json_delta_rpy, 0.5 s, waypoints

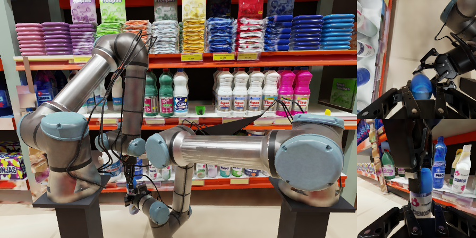R 368 288 228, 77 58 -26, 60 -80 0, 48. L 369 288 287, -1 -2 -100, -99 -13 1, 53. Camera -553 -1 866, 97 5 -25, 4 -100 -2

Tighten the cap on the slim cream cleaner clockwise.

{"right": {"position": {"x": -0.4, "y": -1.4, "z": -4.9}, "rotation": {"roll": -0.3, "pitch": 0.5, "yaw": -0.2}, "grip": 0.08}, "left": {"rotation": {"roll": -0.1, "pitch": 0.0, "yaw": 0.0}, "grip": 0.87}}
